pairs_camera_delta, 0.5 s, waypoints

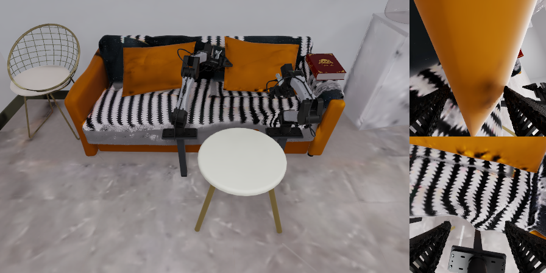R 445 -239 1607, -7 29 95, 99 -10 10, 94. L 162 -484 1868, 91 21 36, 39 -10 -92, 94. Camera 1459, -1 -73 -68

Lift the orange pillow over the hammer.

R: position x=+0 y=+0 z=+0 rotation rx=-0.1 ry=+0.1 rz=+0.0 | L: position x=-1 y=-1 z=-2 rotation rx=-0.3 ry=+0.4 rz=+0.1 grip=-80
